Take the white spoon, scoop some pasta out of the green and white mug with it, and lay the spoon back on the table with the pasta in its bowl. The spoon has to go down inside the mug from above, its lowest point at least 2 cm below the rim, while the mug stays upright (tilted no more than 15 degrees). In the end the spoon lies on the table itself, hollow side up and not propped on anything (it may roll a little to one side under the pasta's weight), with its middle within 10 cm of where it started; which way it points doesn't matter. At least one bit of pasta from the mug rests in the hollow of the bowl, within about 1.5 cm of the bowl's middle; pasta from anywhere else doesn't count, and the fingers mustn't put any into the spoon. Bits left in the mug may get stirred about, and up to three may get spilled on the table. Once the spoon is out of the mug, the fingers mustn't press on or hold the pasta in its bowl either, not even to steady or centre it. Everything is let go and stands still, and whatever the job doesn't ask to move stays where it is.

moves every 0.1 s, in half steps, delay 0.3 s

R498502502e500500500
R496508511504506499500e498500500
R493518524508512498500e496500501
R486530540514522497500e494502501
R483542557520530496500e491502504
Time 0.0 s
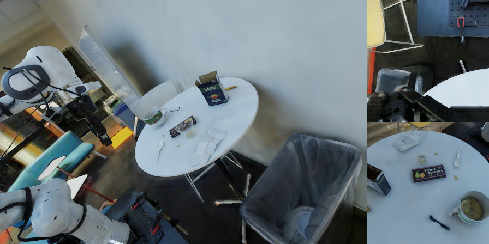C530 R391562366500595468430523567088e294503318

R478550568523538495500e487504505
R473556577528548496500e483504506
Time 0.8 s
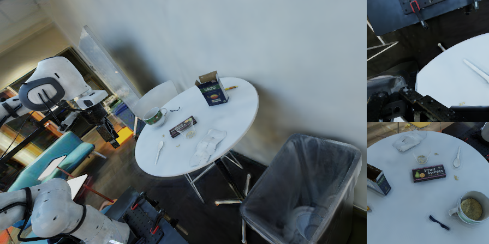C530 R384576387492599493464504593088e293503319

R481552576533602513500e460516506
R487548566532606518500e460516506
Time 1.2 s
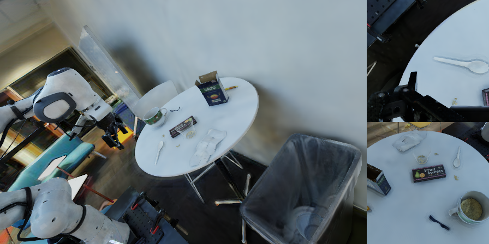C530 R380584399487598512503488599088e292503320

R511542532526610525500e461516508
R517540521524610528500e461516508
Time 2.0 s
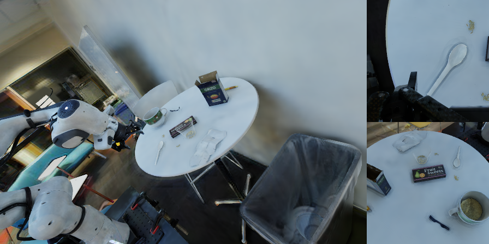C530 R383597412495587549591483539088e286504323

R519520475512562518500e472514504
R516514478509548512500e474514503
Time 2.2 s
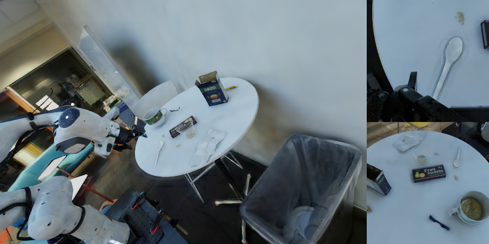C530 R385601411501585553599491513088e285505324

R510508481506534509500e476512503
R507502486503522504500e478512503
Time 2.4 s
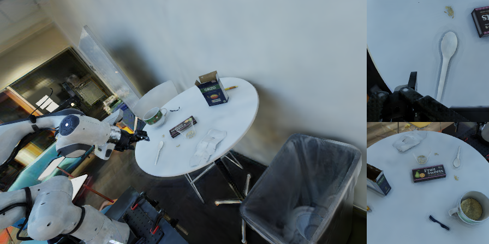C530 R386602410504583555600495500088e285505324

R506498491502514502500
R505496493502510500500
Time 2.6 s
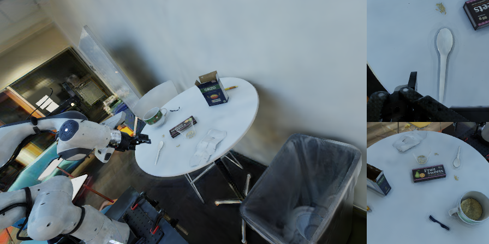C530 R387604409507583556599499490088e284505325

R503496495502508500500
R503496495502508500500
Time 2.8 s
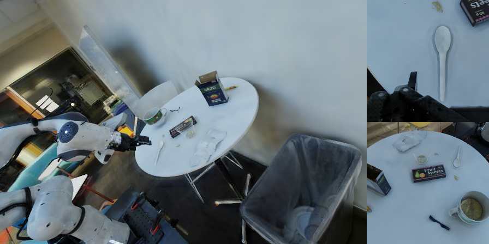C530 R387604408508583556599500486088e284506325

R503496495502508500500
R503496495502506498500
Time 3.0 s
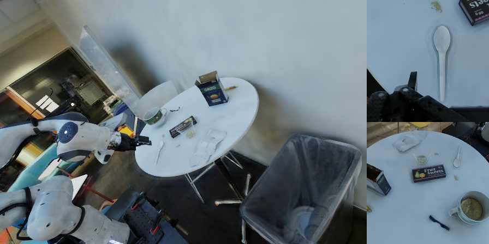C530 R388604408508582556599500485088e283506325

R501498496
hold
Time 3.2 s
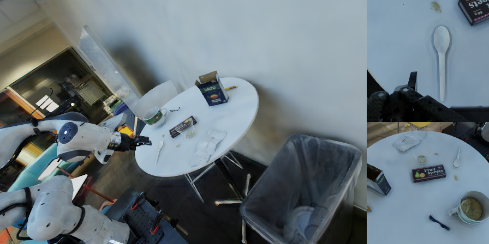C530 R388604408509582556599501484088e283506325

hold
hold
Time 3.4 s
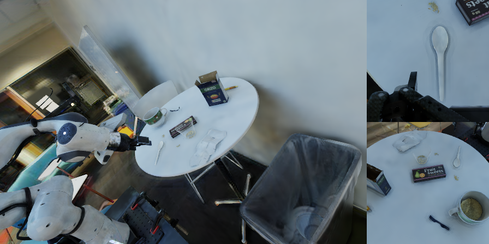C530 R388604408510582556598500482088e282506325

hold
hold
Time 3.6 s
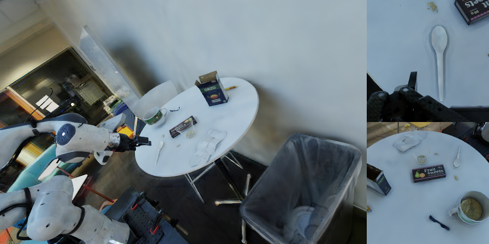C530 R388604407511582556598500482088e281507325

hold
R500518502500500502460
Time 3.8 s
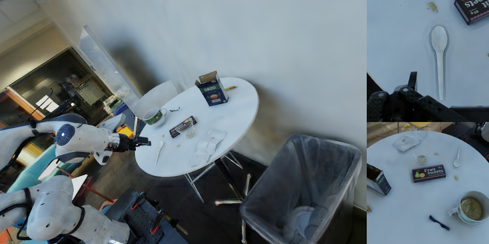C530 R388604407511582557598500481088e281507324

R499536504500498502460
R497564505498496500460
R494586509498494500460
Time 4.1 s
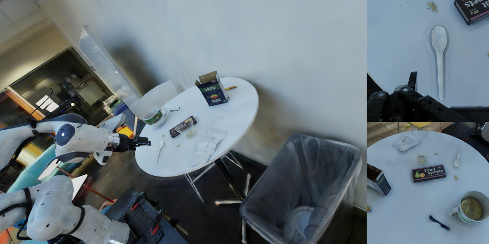C530 R388604407511582557598500481085e281507325

R494578509498492500463
R494576509496492503473e594454531
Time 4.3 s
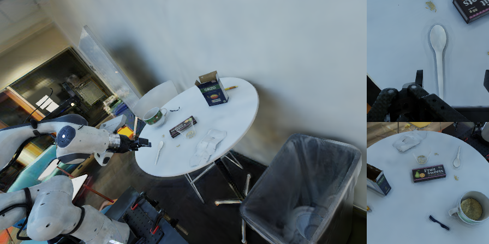C530 R388606407512581557598500480070e282506325

R498566511498492500483e591460536
R500560510498492500493
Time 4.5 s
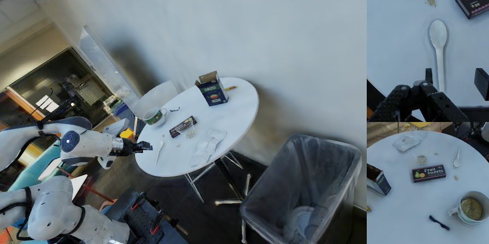C530 R388612407512581557598500479046e288503326

R501552512498492500500
R503534516498492500500
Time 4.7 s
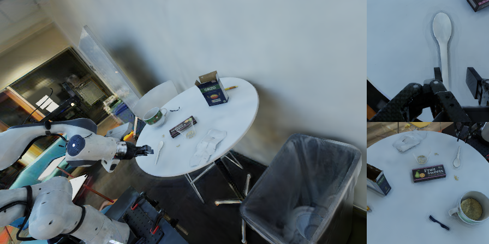C530 R387617407512582557598500480028e293501328

R505528515500494500500
R508522517
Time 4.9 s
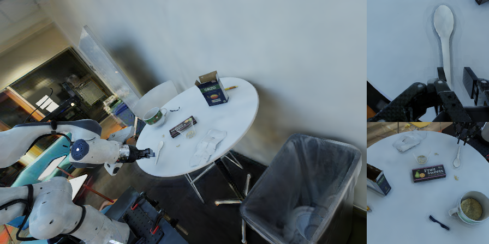C530 R387621406511582556598500480028e297499330

R507522515
R505522513500494500500
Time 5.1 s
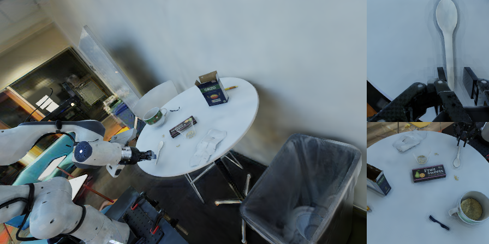C530 R386623406511582556598500480028e299498331

R507518513500494498500
R507518513500494498500
